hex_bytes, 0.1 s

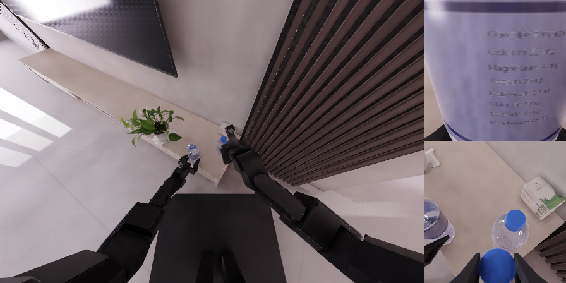R 58 456 244, -29 65 70, 92 -2 39, 28. L -105 658 275, 48 12 87, 87 -1 -48, 59. Base. Camera 713, 0 87 50, 100 0 0

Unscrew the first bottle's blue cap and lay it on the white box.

7F97FB7EC7B07FE846FFF8047C580E80380480ED0F800800800
